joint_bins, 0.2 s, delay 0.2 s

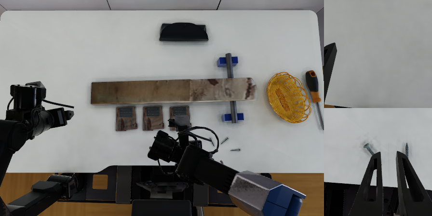R joints 67 108 -77 52 -9 59, 145 -58 62, 20 2 -98, 11 -99 1, 15. L joints -5 84 -66 57 5 -16, 221 328 121, 25 5 -97, 21 -98 0, 94. Camera 151 2 840, 14 1 -99, 3 -100 0

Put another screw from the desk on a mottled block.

130 122 137 124 128 127 43 128 128 128 128 128 128 248
